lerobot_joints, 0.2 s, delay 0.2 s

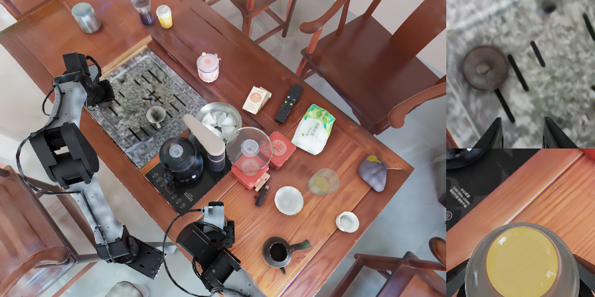R joints 74 113 77 -28 25 41, 191 111 71, 51 27 -82, 47 -88 0, 71. L joints 41 134 112 -45 3 -4, 419 663 55, 33 21 -92, 69 -72 8, 30. Camera 150 60 896, 30 14 -94, 43 -90 0
{"right_j1.pos": 74.2, "right_j2.pos": 112.9, "right_j3.pos": 77.1, "right_j4.pos": -28.3, "right_j5.pos": 24.9, "right_j6.pos": 40.6, "right_grip.pos": 72, "left_j1.pos": 41.0, "left_j2.pos": 134.3, "left_j3.pos": 112.2, "left_j4.pos": -45.1, "left_j5.pos": 3.4, "left_j6.pos": -4.1, "left_grip.pos": 31}

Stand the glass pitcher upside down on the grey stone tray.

{"right_j1.pos": 71.9, "right_j2.pos": 107.1, "right_j3.pos": 78.5, "right_j4.pos": -31.5, "right_j5.pos": 21.4, "right_j6.pos": 44.0, "right_grip.pos": 56, "left_j1.pos": 32.0, "left_j2.pos": 120.4, "left_j3.pos": 107.4, "left_j4.pos": -57.8, "left_j5.pos": 14.4, "left_j6.pos": -22.1, "left_grip.pos": 32}
